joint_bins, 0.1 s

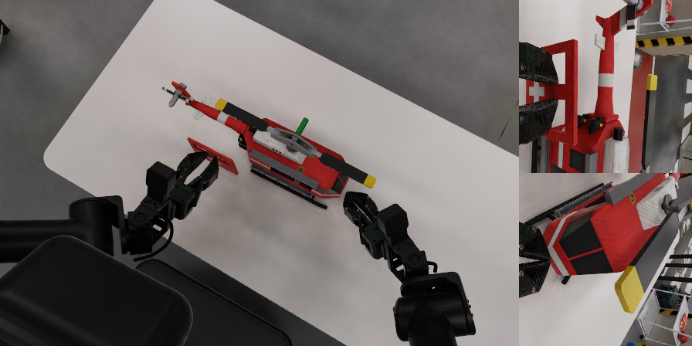R joints -37 -44 78 -60 -46 -15 25, 486 -178 61, 45 68 -57, 84 -55 0, 0. L joints 2 38 -54 -102 42 -9 47, 399 137 97, 88 -4 -48, 0 -100 9, 18. Camera 168 -121 1179, 23 13 -97, 49 -87 0

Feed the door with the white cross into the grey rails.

128 128 128 128 128 128 128 2 126 126 128 131 128 128 128 0
